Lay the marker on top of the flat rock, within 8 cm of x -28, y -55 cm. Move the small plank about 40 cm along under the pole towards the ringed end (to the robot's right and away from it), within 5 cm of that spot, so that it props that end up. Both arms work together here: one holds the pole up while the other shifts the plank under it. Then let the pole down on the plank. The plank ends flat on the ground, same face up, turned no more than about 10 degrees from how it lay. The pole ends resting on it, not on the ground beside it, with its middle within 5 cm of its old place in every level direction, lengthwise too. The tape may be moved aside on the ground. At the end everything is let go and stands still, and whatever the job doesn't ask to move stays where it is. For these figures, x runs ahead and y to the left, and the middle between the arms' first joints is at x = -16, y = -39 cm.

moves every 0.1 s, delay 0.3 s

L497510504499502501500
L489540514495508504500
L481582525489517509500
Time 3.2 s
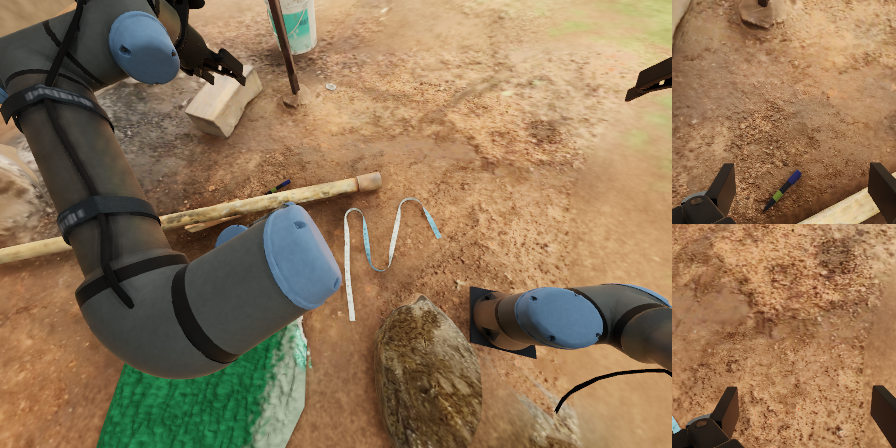C564 R639583345513587548596500474088 L421582398510587549597501478088

L480622528484525512500
L486648518481531514500
L494601506487521509500
L501603492486523509500
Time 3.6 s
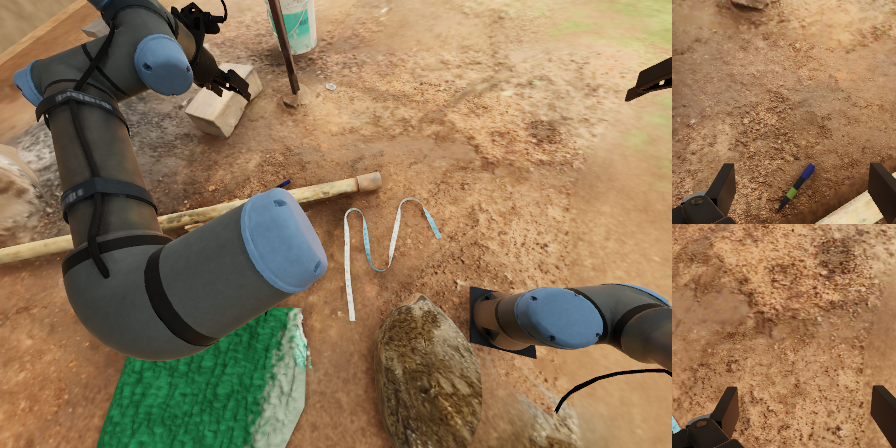C564 R639583345513587548596500474088 L417601404510591540593505465088

L506609479485526509500
L511637463481534511500
L511603459485528508500
L508564468490519505500
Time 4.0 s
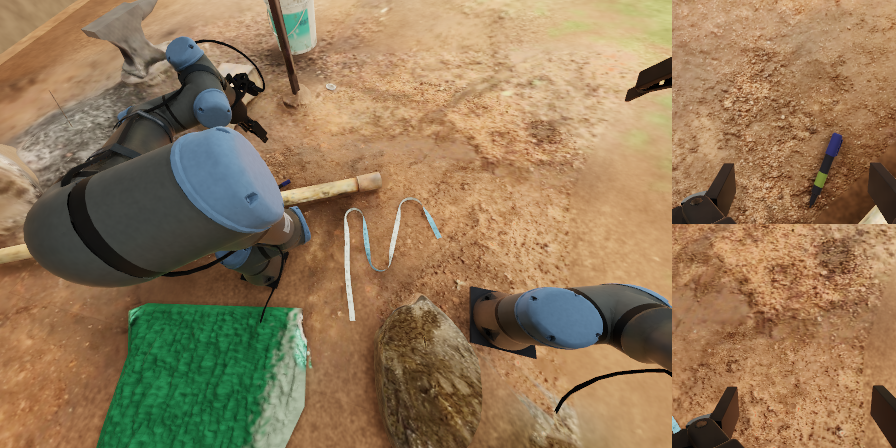C564 R639583345513587548596500474088 L415643406507598519577507436088

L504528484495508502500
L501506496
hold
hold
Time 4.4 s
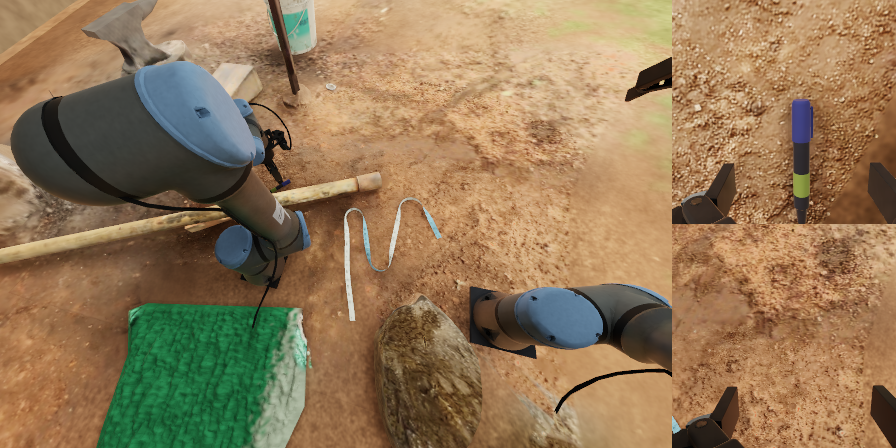C564 R639583345513587548596500474088 L418677393500600501552500415088

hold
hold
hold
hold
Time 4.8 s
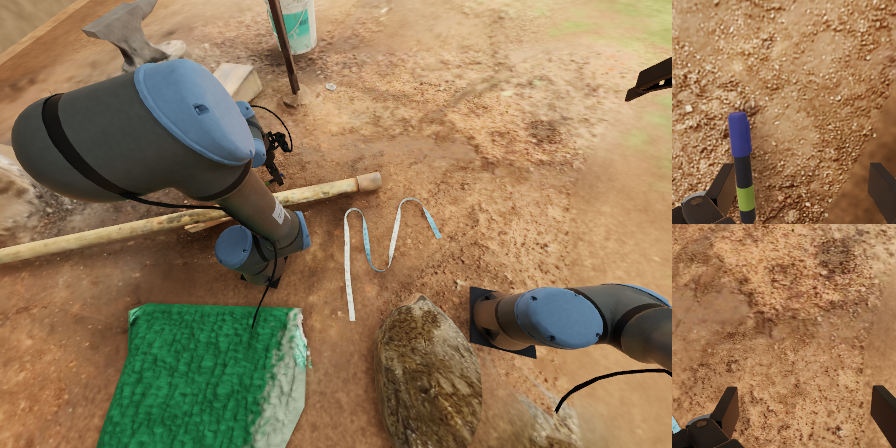C564 R639583345513587548596500474088 L418678393500600500552500415088

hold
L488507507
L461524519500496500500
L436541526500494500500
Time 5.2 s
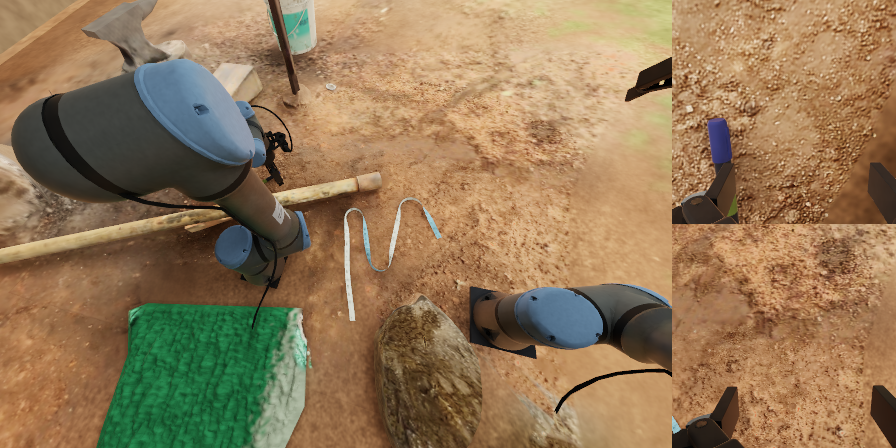C564 R639583345513587548596500474088 L418678393500600500552500415088

L439540521500493500500
L467523509500497500500
L491507502
hold
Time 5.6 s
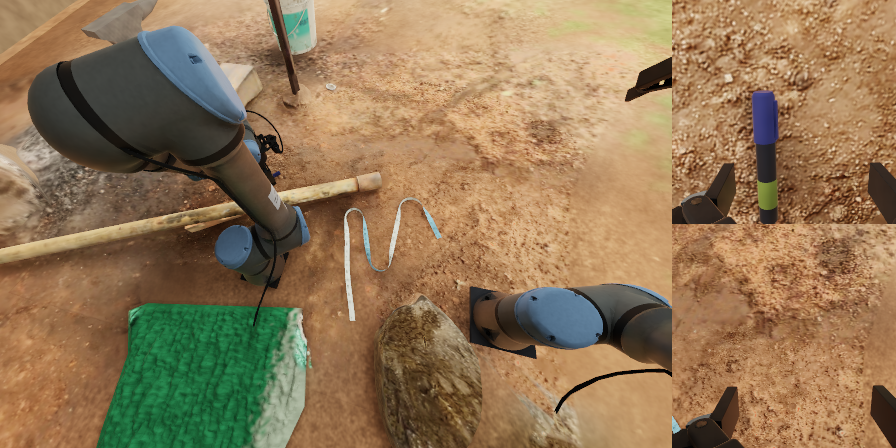C564 R639583345513587548596500474088 L404687399500600500556500417088

hold
hold
L500500500500500500460
L500500500500500500460
L500500500500500500460
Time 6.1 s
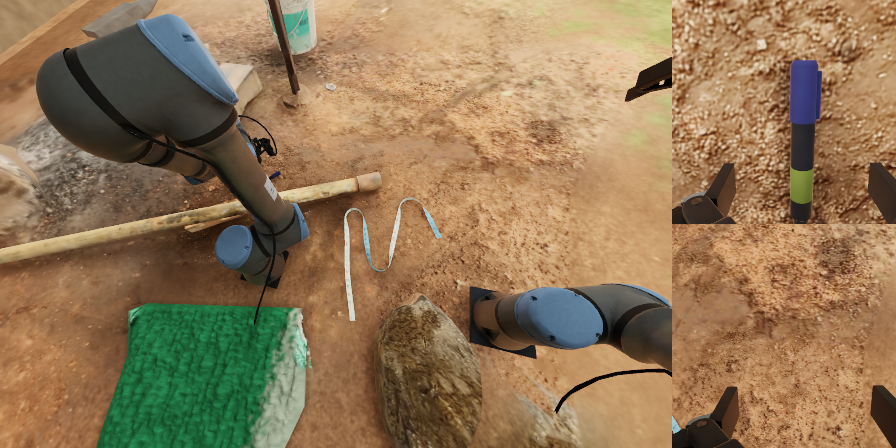C564 R639583345513587548596500474088 L398691401500600500557500418088

L500500500500500500460
L500500500500500500460
L500500500500500500460
L500500500500500500463
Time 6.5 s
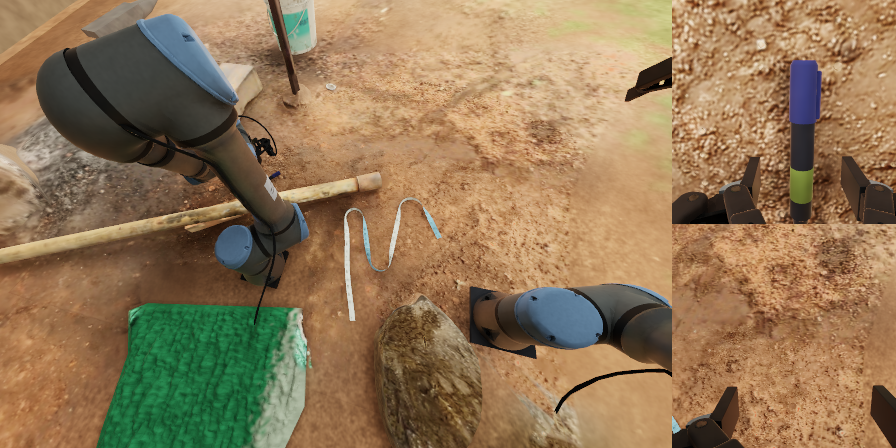C564 R639583345513587548596500474088 L398691401500600500557500418052

L500500500500500500478
L500499500500500500485
L500499500500500500485
L500493500500500500485
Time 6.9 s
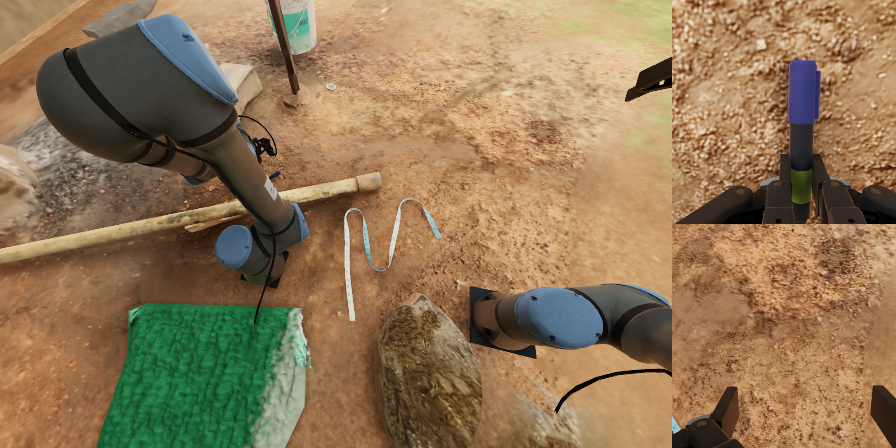C564 R639583345513587548596500474088 L398691401500600500557500418015

L500488500
L500483501
L500483501
L500482501
L500483500
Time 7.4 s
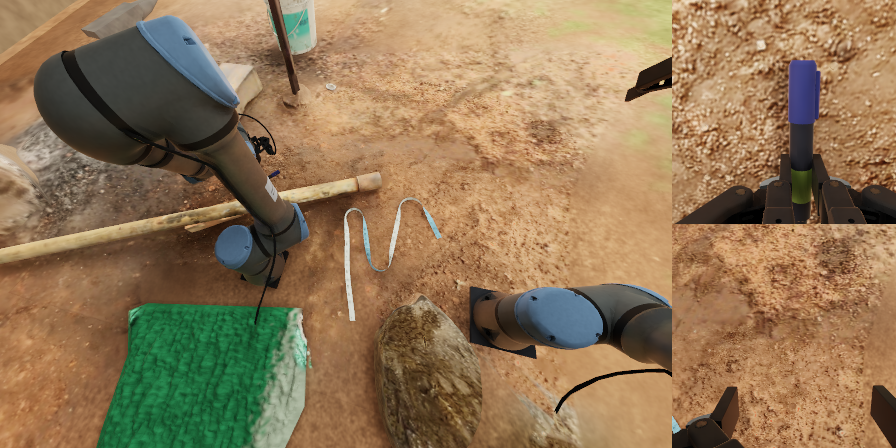C564 R639583345513587548596500474088 L399688401500600500557500418015

L500489500
L499495501
hold
hold
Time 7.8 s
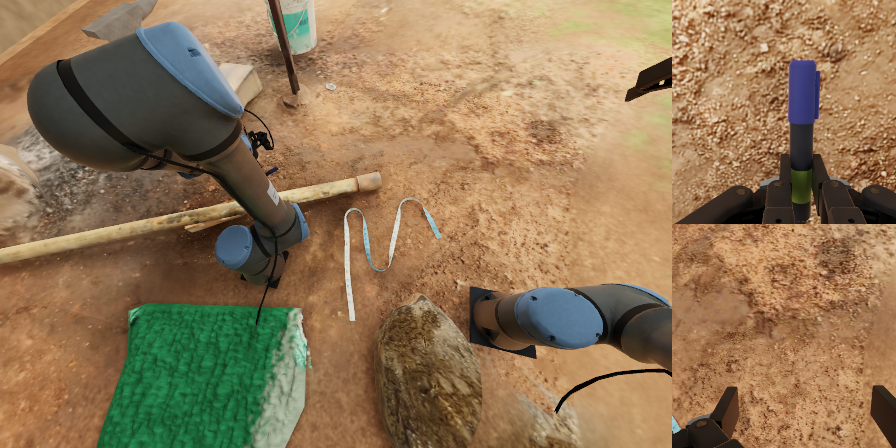C564 R639583345513587548596500474088 L399682401500600500557500418015

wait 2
L502499501500501500490
L508499503500503500490
L518497506500507500490
L528495510500512500490
L538494512500516500490
L548492513500519500490
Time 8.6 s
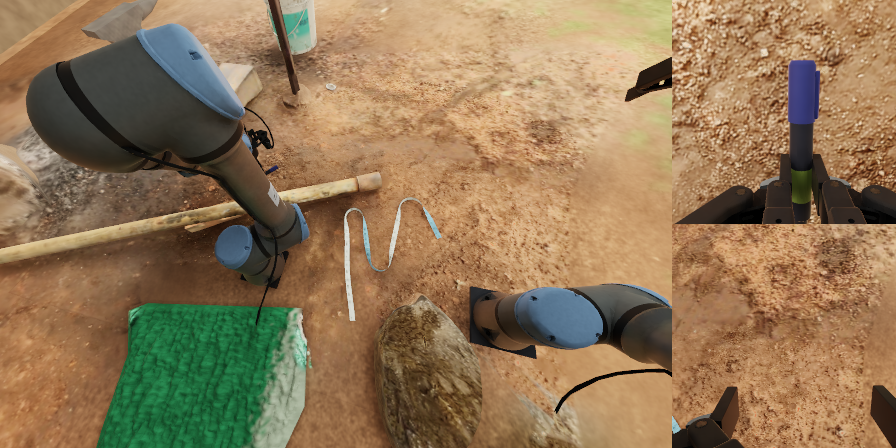C564 R639583345513587548596500474088 L400681401500600500556500417015

L558491512499522500490
L567489510499525500490
L576489507500528500490
L584487501500531500490
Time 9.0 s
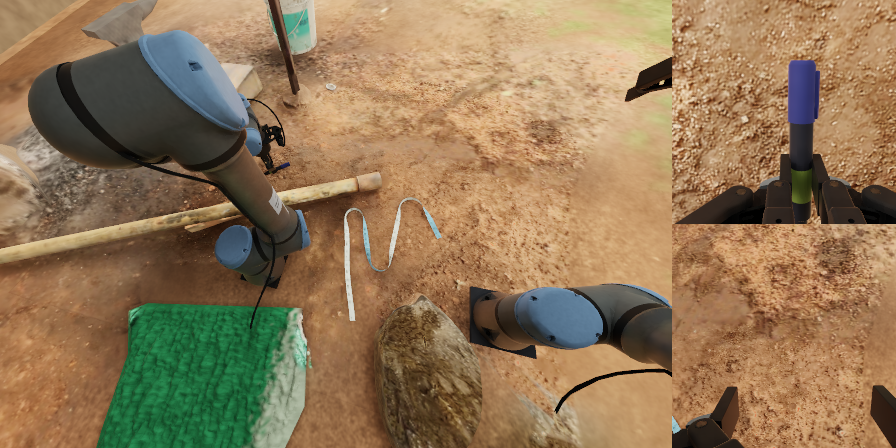C564 R639583345513587548596500474088 L415679406500600500538500407015

L592486494500533500490
L598484485500535500490
L603484475500537500490
L605483463500538500490
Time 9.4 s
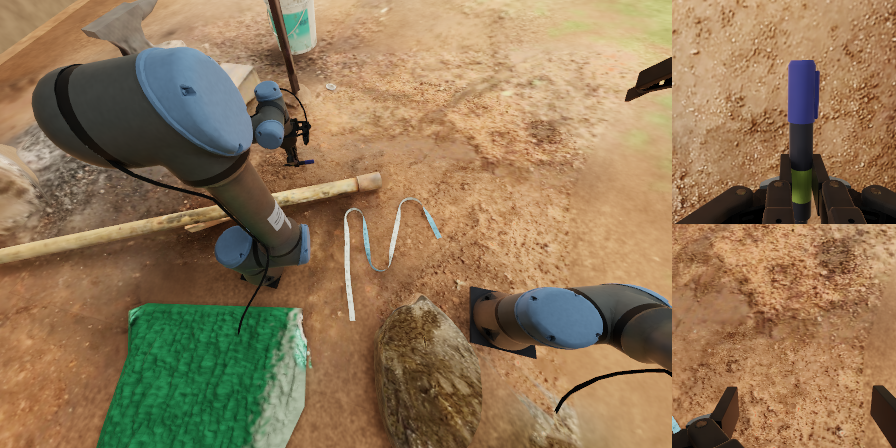C564 R639583345513587548596500474088 L443675407500600500502500400015

L606482451500539500490
L604481439500540500490
L601481427500541500490
L595481415500540500490
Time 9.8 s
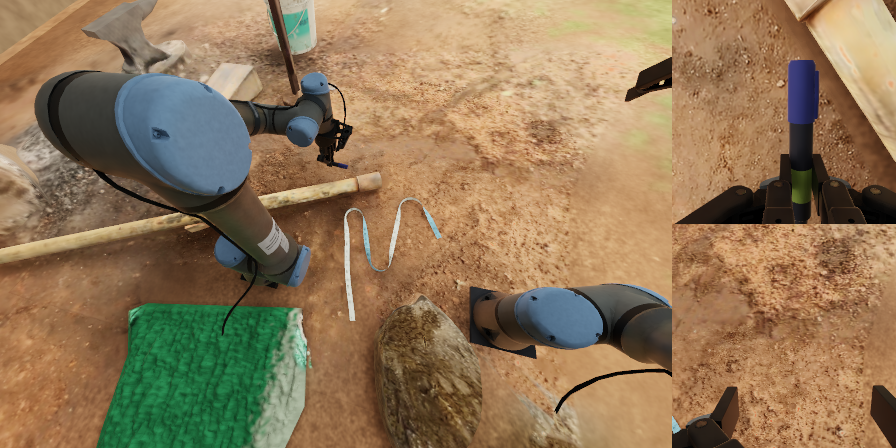C564 R639583345513587548596500474088 L480668397500600500457500410015

L588481404500540500490
L578480396500540500490
L567480388500540500490
L555480383500539500490
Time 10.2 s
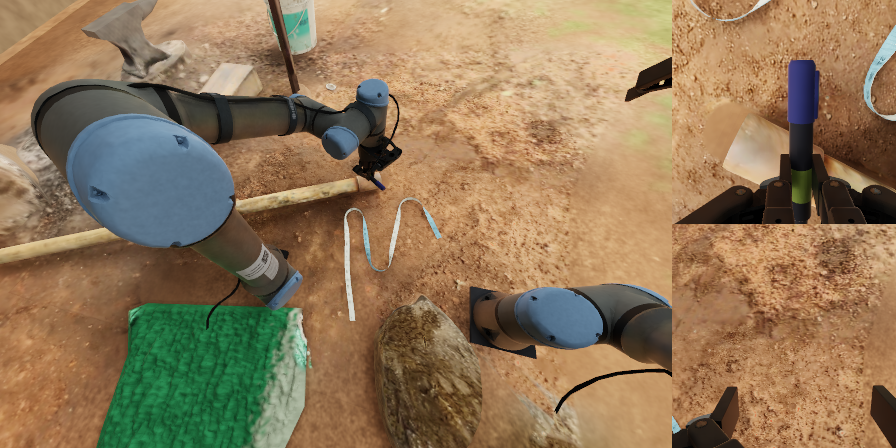C564 R639583345513587548596500474088 L516661369500600500418500443015

L543481380499538500490
L531482381499536500490
L520482383500534500490
L510483387500532500490
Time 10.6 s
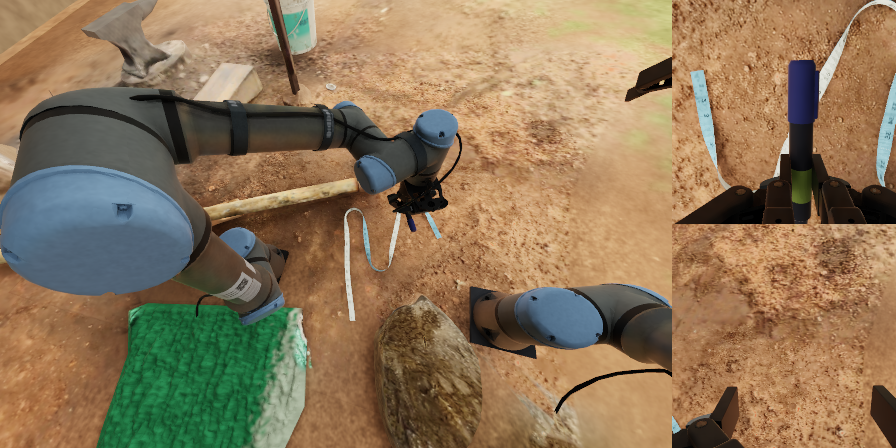C564 R639583345513587548596500474088 L540654328500600500401500490015

L501484394500530500490
L494486402500528500490
L488487412500525500490
L485488423500522500490
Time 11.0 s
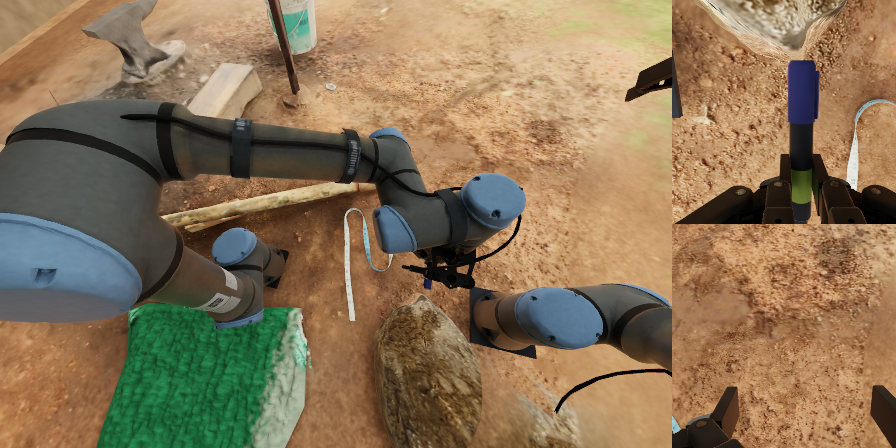C564 R639583345513587548596500474088 L546647286500600500405500532015

L484490436500518500490
L486492448500515500490
L488495463500511500490
L493497478500506500490
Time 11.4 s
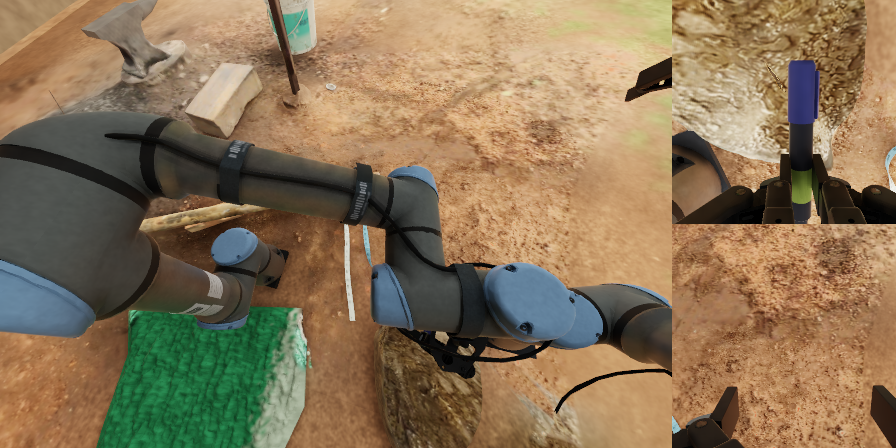C564 R639583345513587548596500474088 L542643255500600500420500560015

L496499491
L499499497
hold
hold
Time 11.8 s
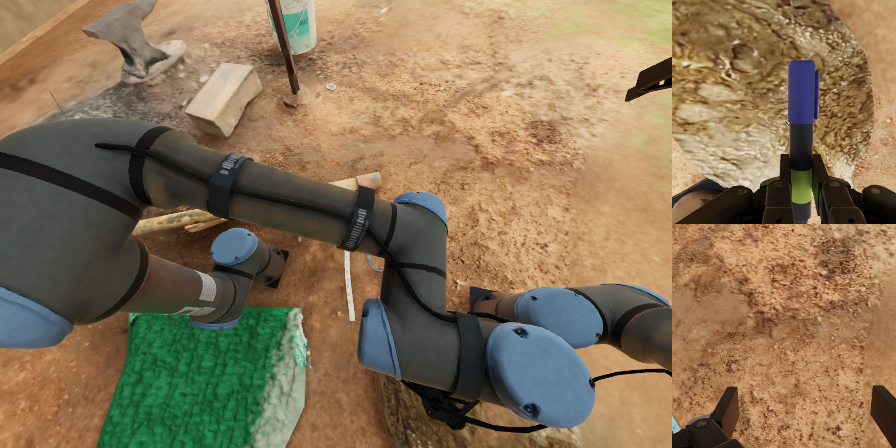C564 R639583345513587548596500474088 L538641243500600500428500569015

hold
L501519499
L501554499
L500568500
L498545501
L499513500
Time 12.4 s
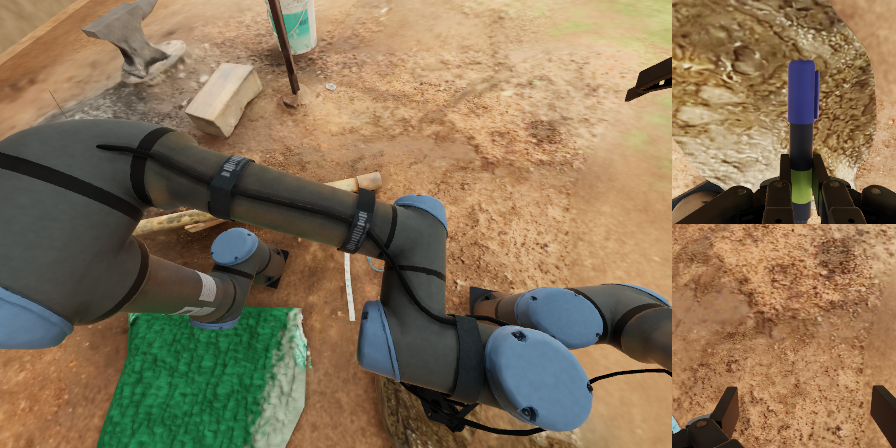C564 R639583345513587548596500474088 L538645242500600500428500569015

hold
hold
hold
L500500500500500500540
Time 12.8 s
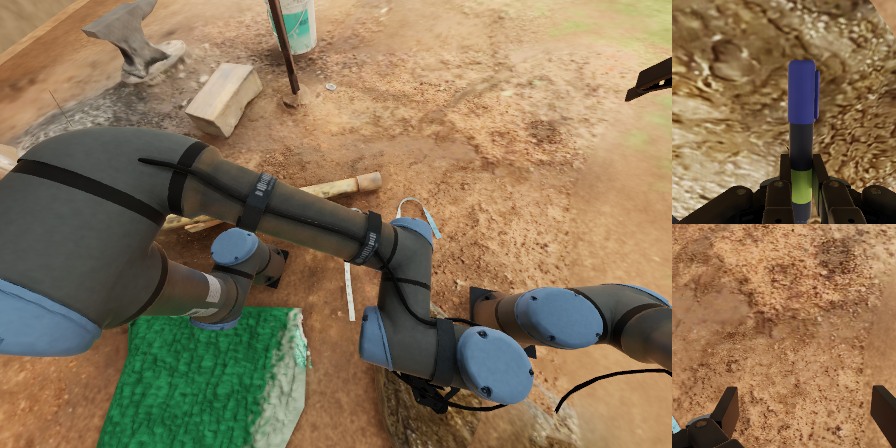C564 R639583345513587548596500474088 L538659242500600500428500569015

L500499500500500500540
L500493500500500500540
L500487500500500500540
L501482500500500500540
L501482500500500500538
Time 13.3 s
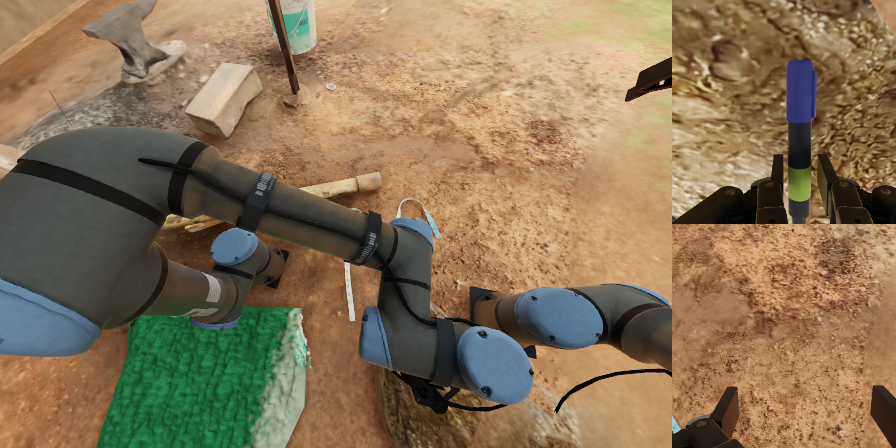C564 R639583345513587548596500474088 L538659242500600500428500569031

L501482500500500500526
L500483500500500499514
L500488500
L500494500
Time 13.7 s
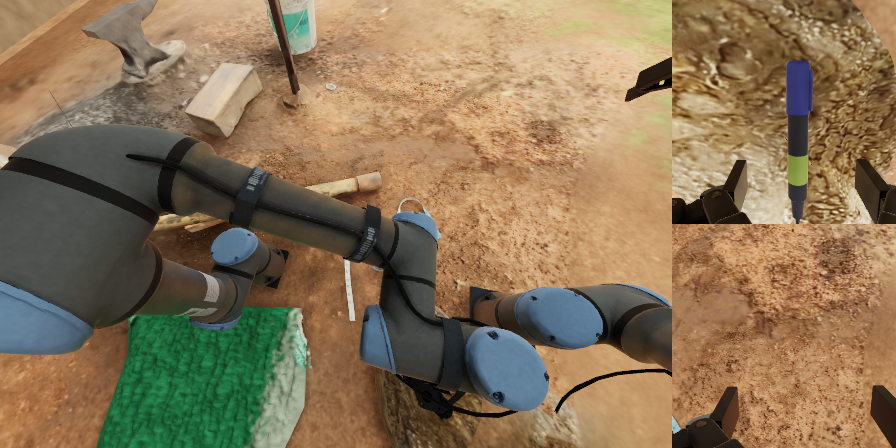C564 R639583345513587548596500474088 L538653242499600500428500569080

L501498500
hold
hold
hold
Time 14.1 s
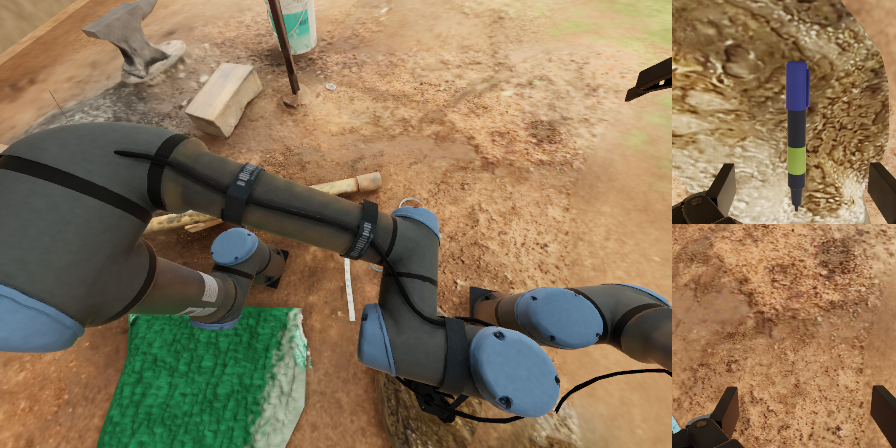C564 R639583345513587548596500474088 L538650242500600500428500569087

hold
L501499504
L504500515500497500500
L508501532500494500500
L512503551501490500500
L513504567501487499500
L512505582501483499500
L507506595501480499500
L501506606501478499500
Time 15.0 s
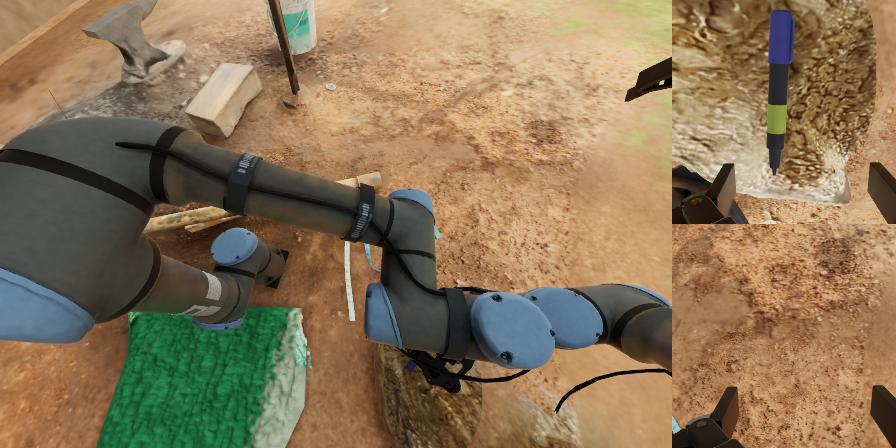C564 R639583345513587548596500474088 L541650255500600501422500563087

L492506614502477499500
L482507620502475499500
L470508622502473500500
L457509622502472500500
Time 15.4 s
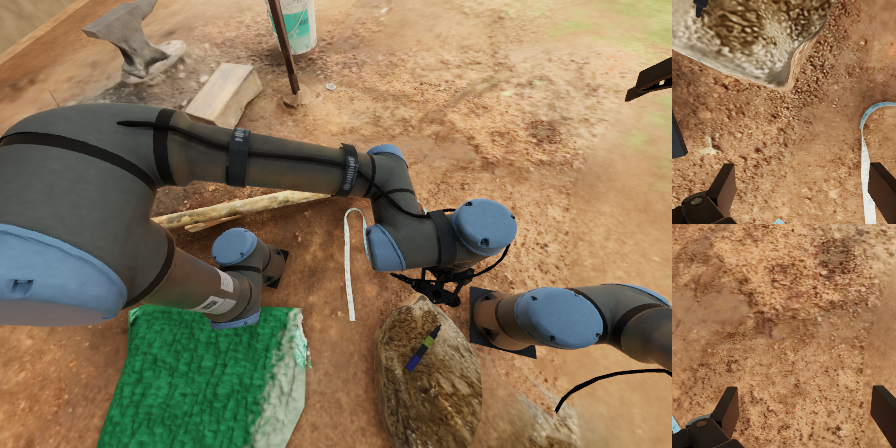C564 R639583345513587548596500474088 L544652290501600502409500541087

L445509618502471500500
L434509612503471499500
L424509603503471500500
L416510592502471500500
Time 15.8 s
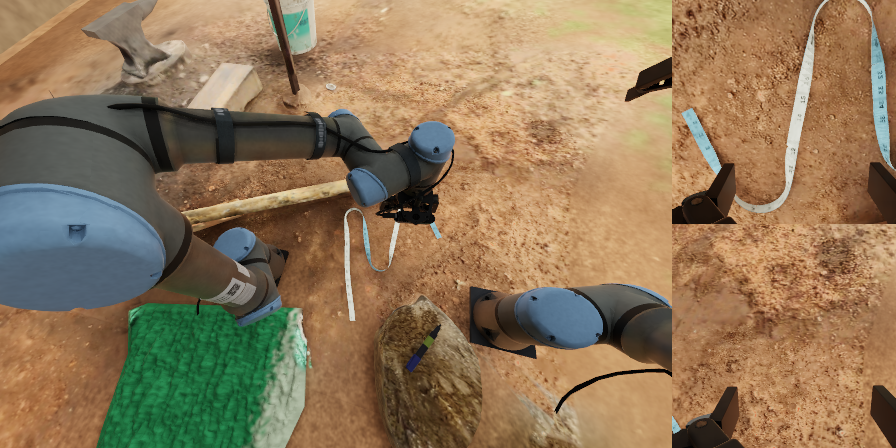C564 R639583345513587548596500474088 L532654334500600505400500508087

L411510580502471501500
L408510568502472501500
L408509556502474501500
L410509544502475501500
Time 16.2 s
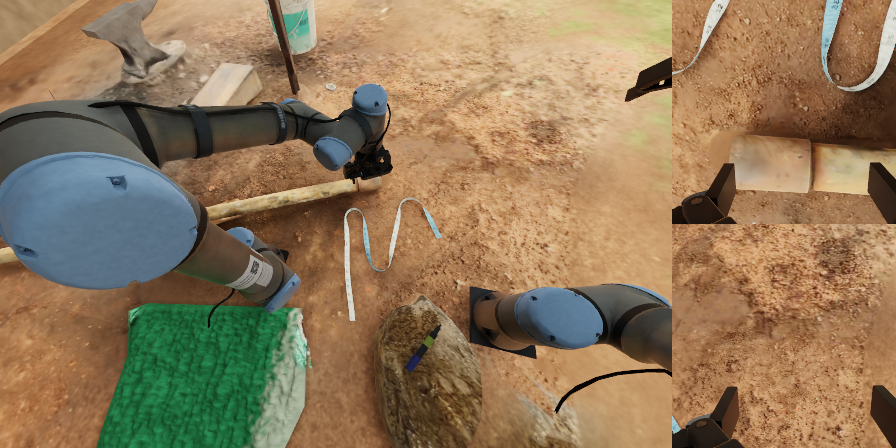C564 R639583345513587548596500474088 L505657371498600508404501471087

L415509533502477501500
L422509524501479501500
L430508516501481501500
L441507510501484501500
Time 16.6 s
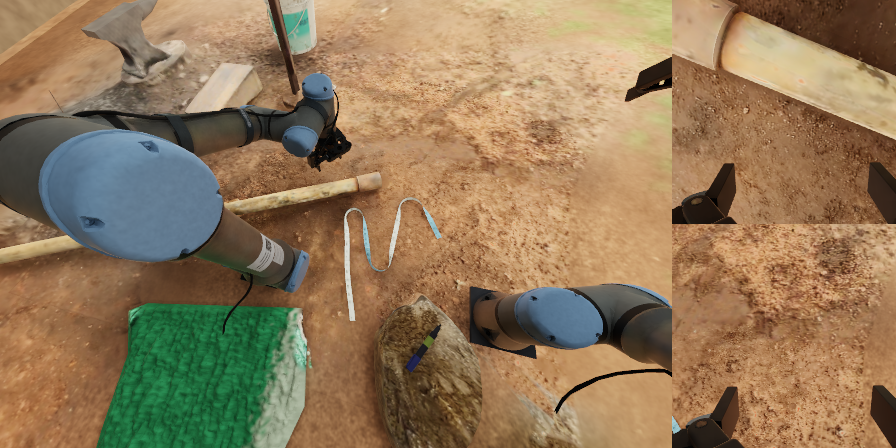C564 R639583345513587548596500474088 L472661391494599510419501441087

L452505505501487501500
L465504503500491500500
L479503501500494500500
L491502500
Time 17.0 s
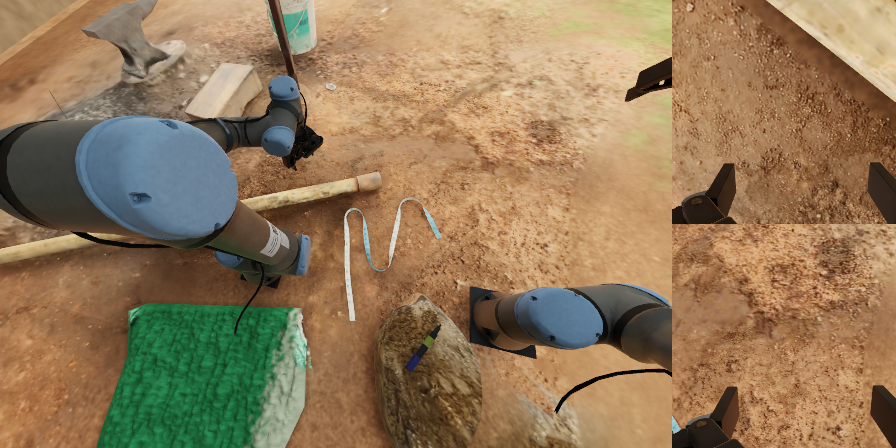C564 R639583345513587548596500474088 L447663398490599509435501424087

L498501499
hold
hold
hold
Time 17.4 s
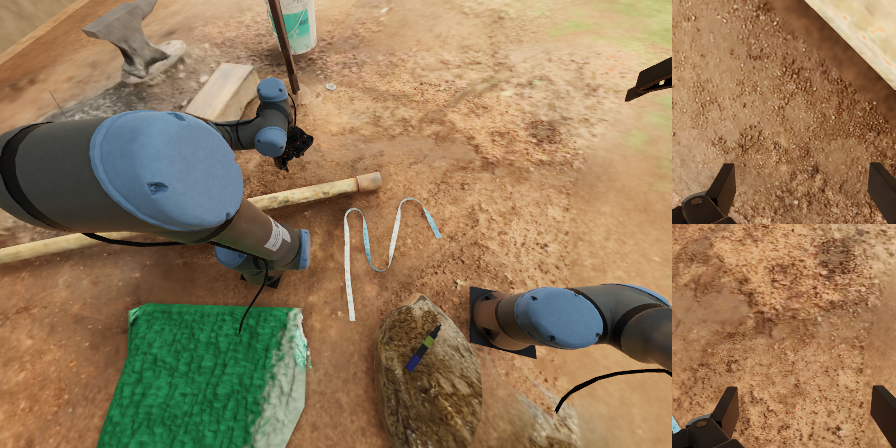C564 R639583345513587548596500474088 L440664398490599509440501420087

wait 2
R499501501
R496502506500501501500
R491505513500503503500
R486509520500504504500
R480512526500506506500
R475516531499507507500
R469519535499508508500
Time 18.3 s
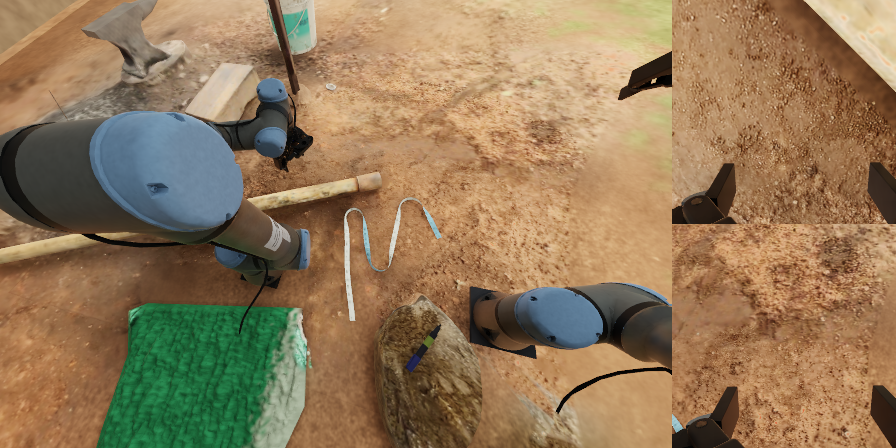C564 R637584348513587548596502472088 L440664398490599509440501420087

R463522538498509508500
R457525540498510509500
R452529540498512510500
R447531540498512510500
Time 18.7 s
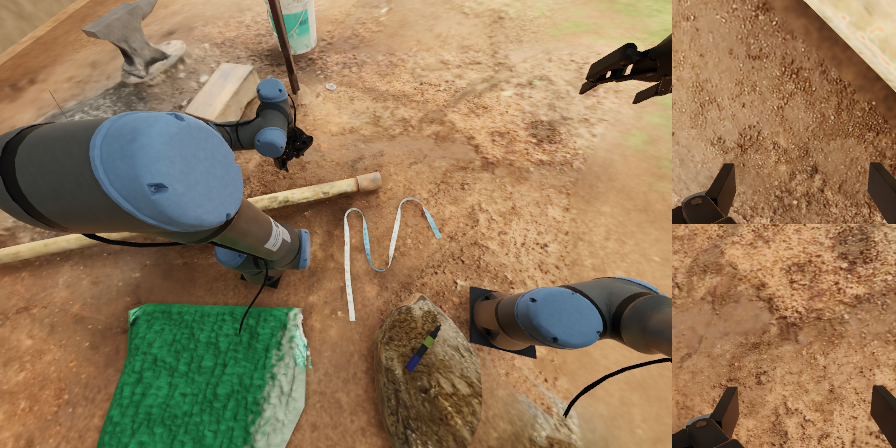C564 R628590360509588546592510463088 L440664398490599509440501420087

R441535538497513510500
R437538536497513510500
R432540533497514510500
R429544529497515510500
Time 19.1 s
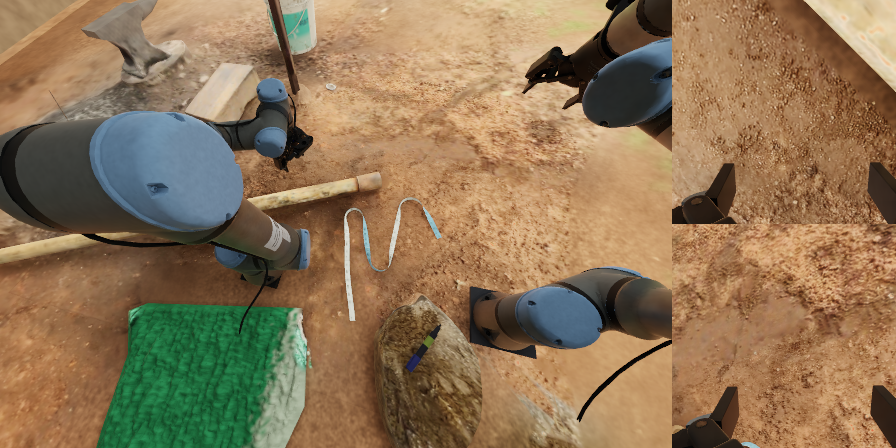C564 R610601374505590543584520450088 L440664398490599509440501420087

R427547524496515510500
R426548518496515509500
R425550512495515508500
R425551506495515508500
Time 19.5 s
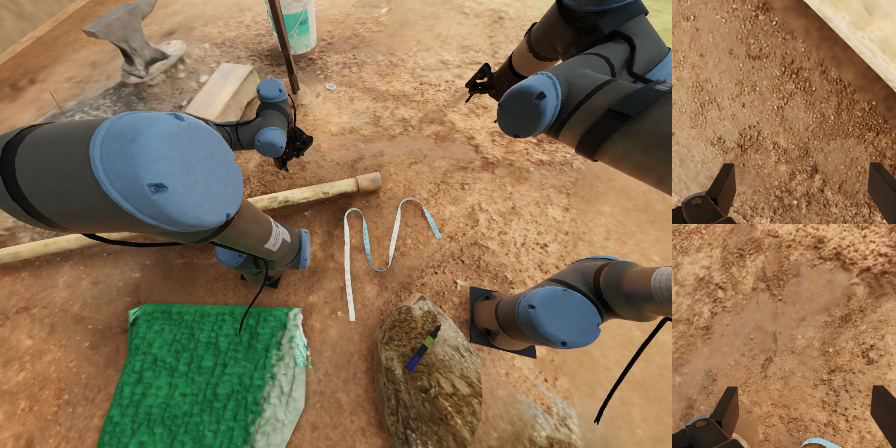C564 R585616386500592539570527435088 L440664398490599509440501420087

R428551502496515508500
R431550497496514507500
R434549493496514506500
R438548489496513505500
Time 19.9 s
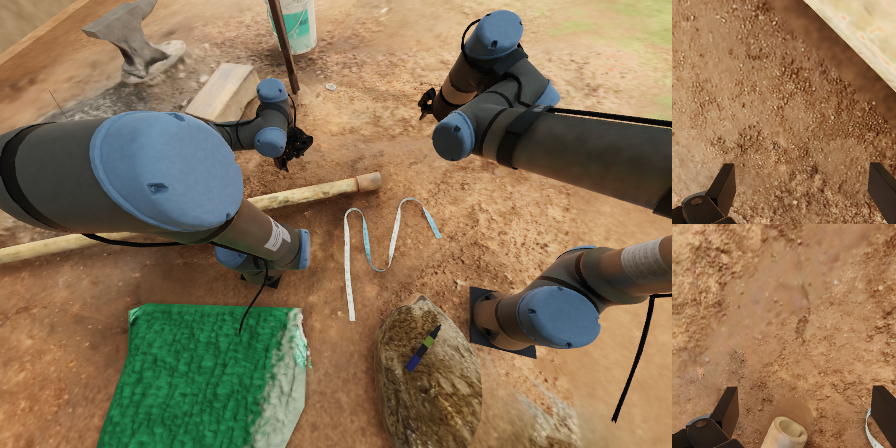C564 R558634391497594534553530421088 L440664398490599509440501420087

R443545487497513504500
R450543484497512503500
R456538484497511503500
R462534484497509503500
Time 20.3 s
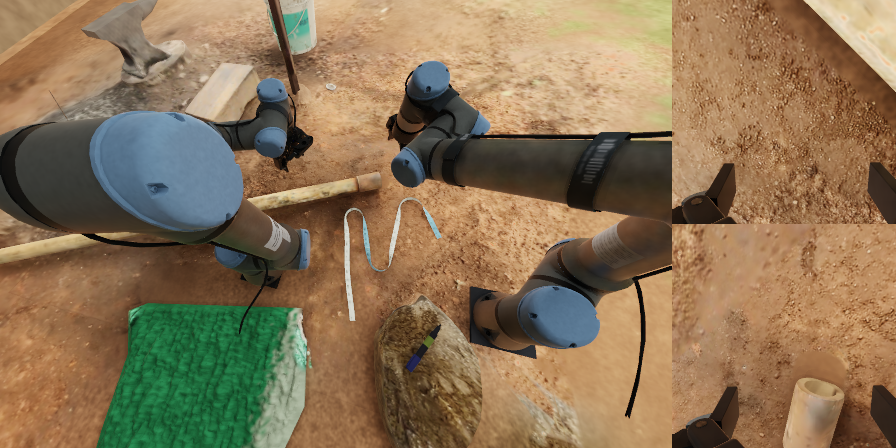C564 R534651389495595530536530412088 L440664398490599509440501420087

R468529486498507503500
R474523488499506502500
R482518490499505501500
R490511493499503500500
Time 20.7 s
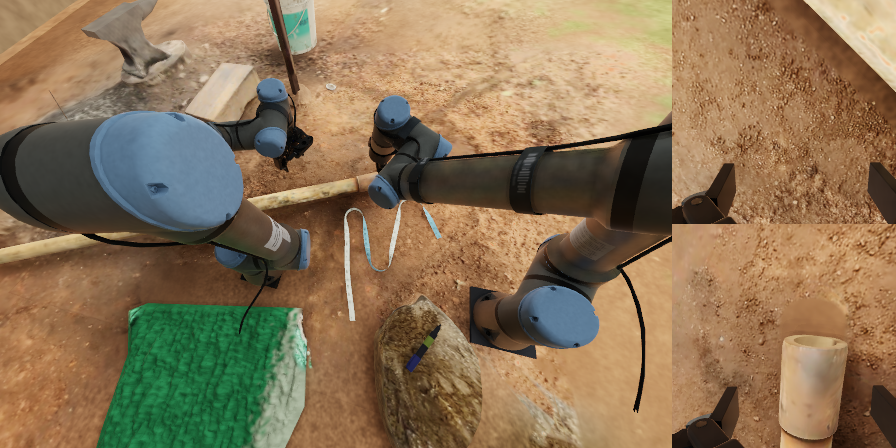C564 R518665383495596528523528407088 L440664398490599509440501420087

R496505497
hold
hold
hold
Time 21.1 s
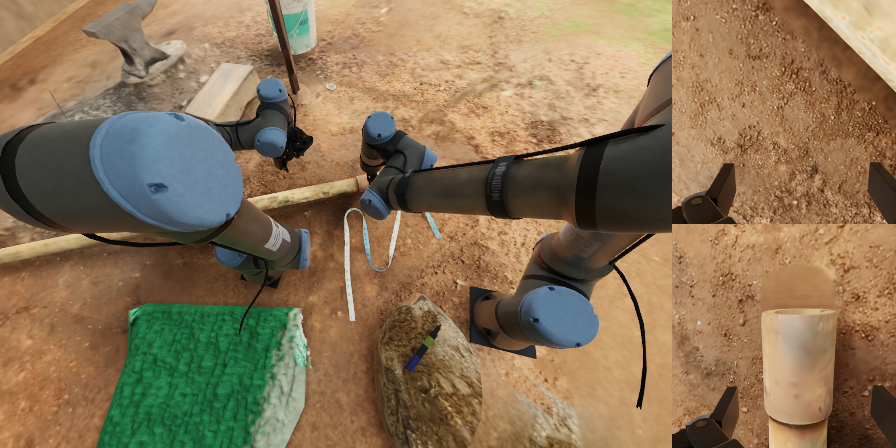C564 R512670380495596527518527405088 L440664398490599509440501420087

hold
R501516506
R505546515
R509558518
R508539511
R504511503
hold
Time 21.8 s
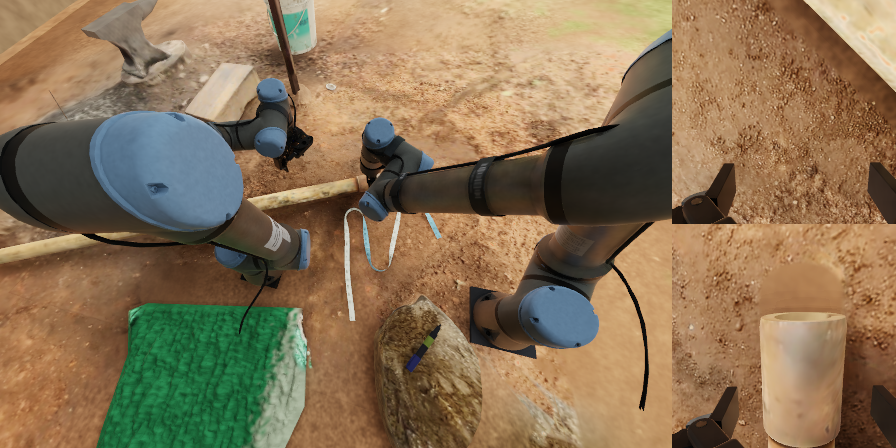C564 R513680383495596527518527405088 L440664398490599509440501420087

hold
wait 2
R500499500500500500460
R500498500500500500460
R500498500500500500460
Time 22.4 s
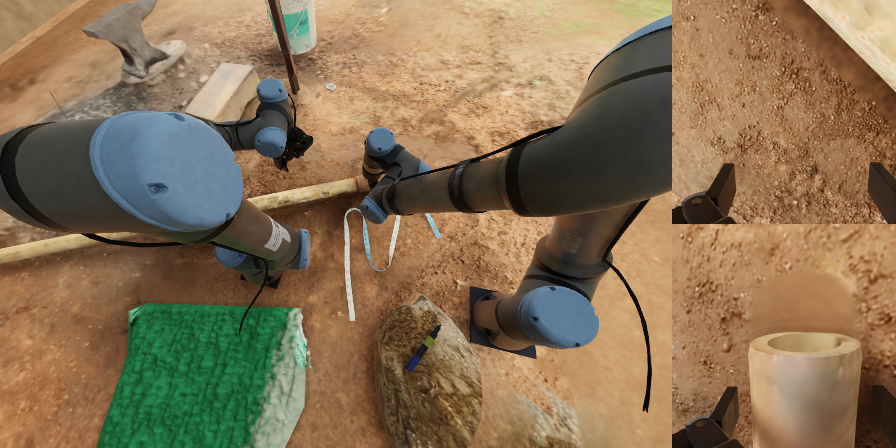C564 R514686385495596527518527405088 L440664398490599509440501420087

R500497500500500500460
R500498500500500500460
R500497500500500500460
R500495500493500499460
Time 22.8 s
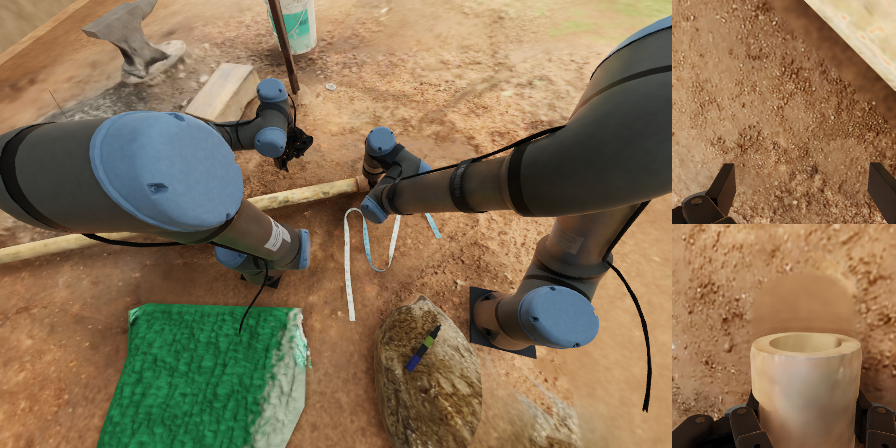C564 R514686385496596527518527405055 L440664398490599509440501420087

R500493499485499497490
R500487500480499496490
R500486499481499495490
R500486499486499496490
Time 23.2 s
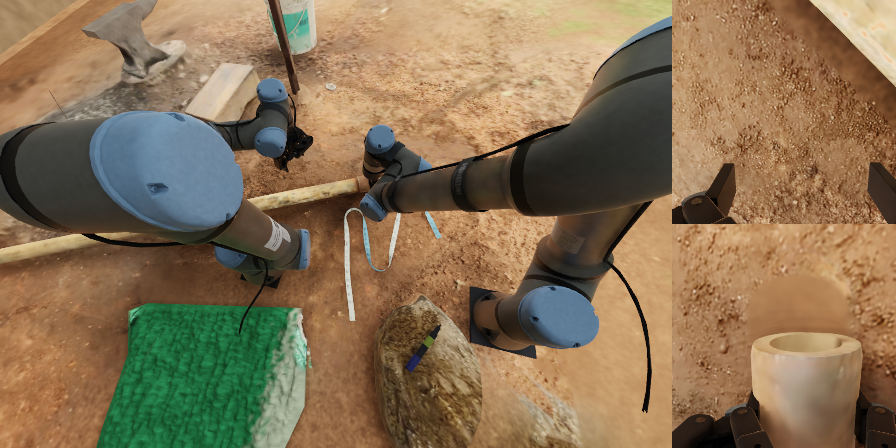C564 R515685384497598521518521404055 L440664398490599509440501420087

R500493500493500498490
R499498500
hold
hold
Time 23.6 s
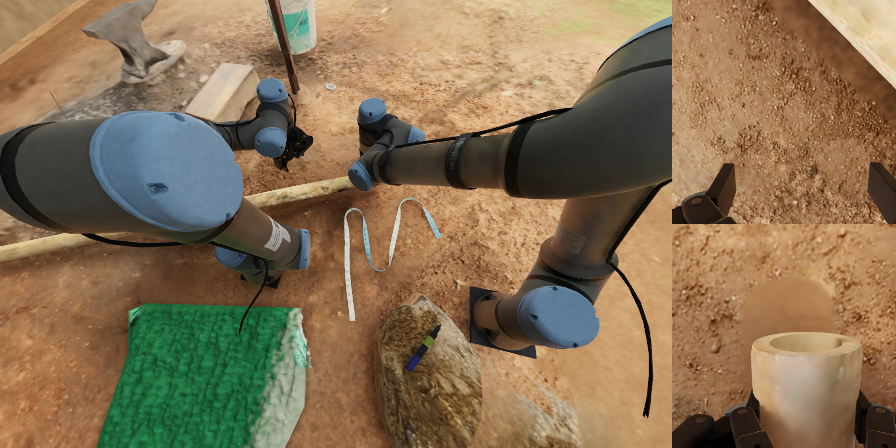C564 R515680383502600500520499402055 L440664398490599509440501420087

R499500491
R501501468500502500490
R505501440500503501490
R510502424500504501490
R514503427501504501490
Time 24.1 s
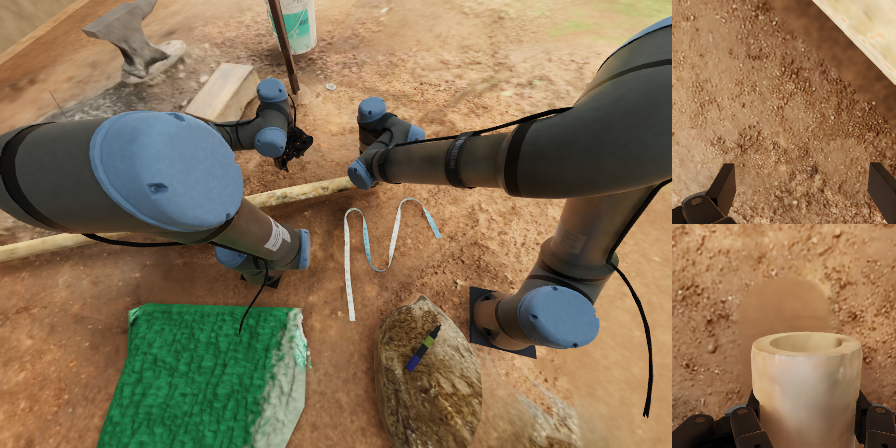C564 R515680381502600499519498402055 L440664398490599509440501420087

R512503448
R507501476
R501500495
R499499500
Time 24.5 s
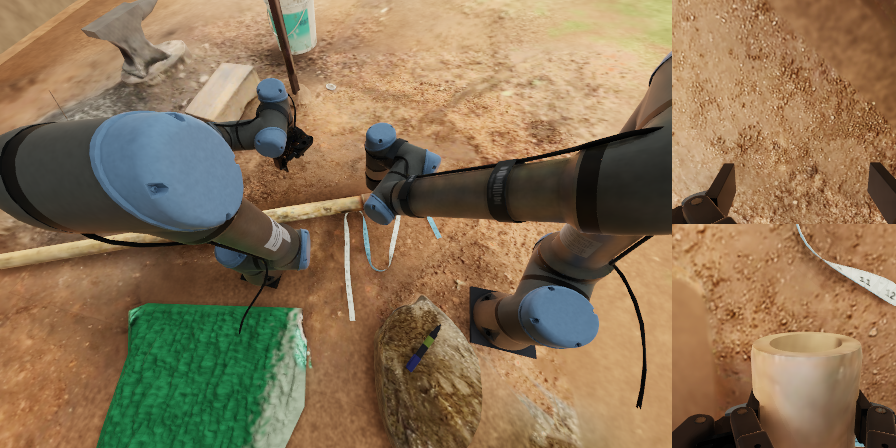C564 R519682356502600499514499401055 L440664398490599509440501420087

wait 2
L495500501
L481502501500495501500
L461504500500490501500
L442506496501483501500
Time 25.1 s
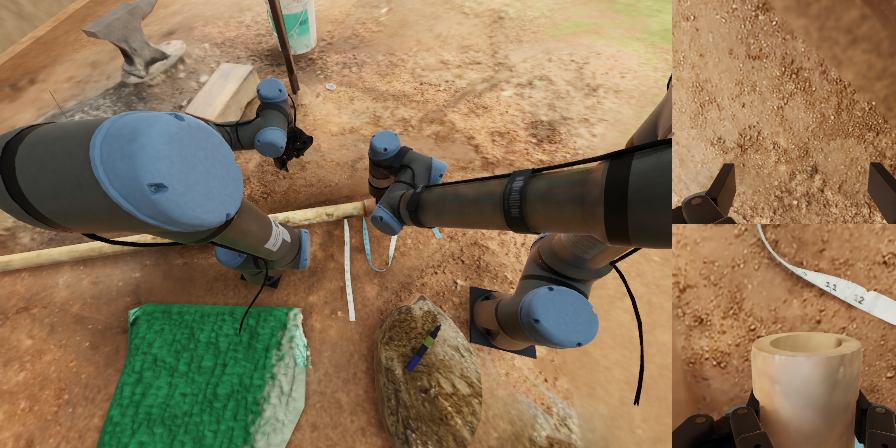C564 R520682353502600499514499401055 L440664398490599509440501420087

L427507491501480501500
L418509483501476502500
L413509475501474503500
L414510466501472503500
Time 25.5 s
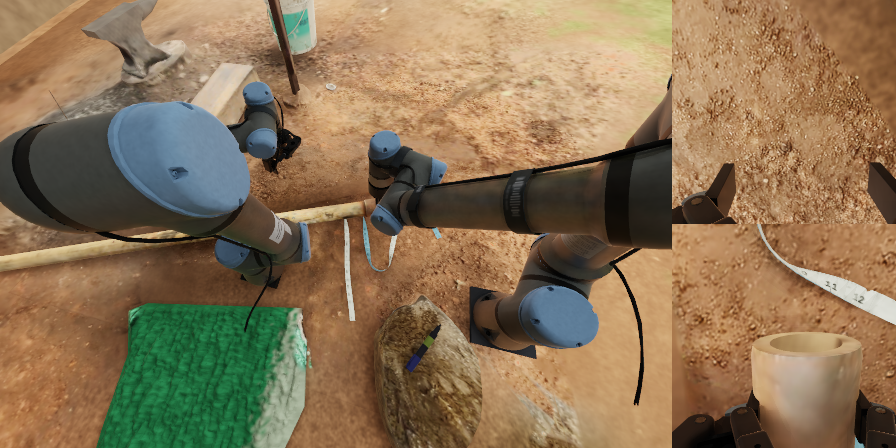C564 R520682353501600499514499401055 L425666397488599507452500412087

L418510458501472502500
L426511452500473502500
L436511450500474502500
L448510451500477502500
